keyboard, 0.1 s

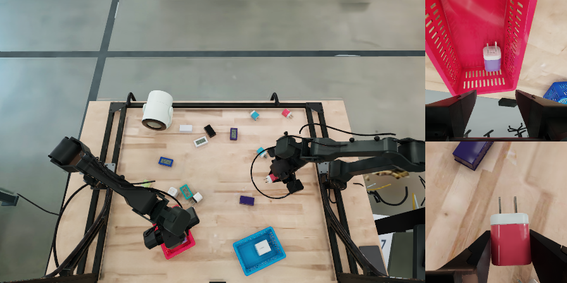R 243 966 297, -47 86 -20, -38 1 93, 28. L -112 938 74, 30 88 -37, 89 -12 44, 53. Camera 1027, 0 91 43, 100 0 0

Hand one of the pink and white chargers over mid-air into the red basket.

R> a15 r5 w2 k1 e3 j1 x28
